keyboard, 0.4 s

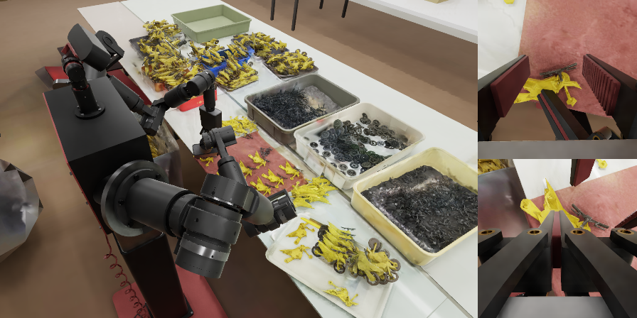R -150 926 990, -13 77 62, 98 0 21, 0. L -111 913 1024, 0 100 0, 76 0 -65, 58. Camera 956, 0 69 73, 100 -1 0

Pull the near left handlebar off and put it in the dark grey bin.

L> a3 f17 s9
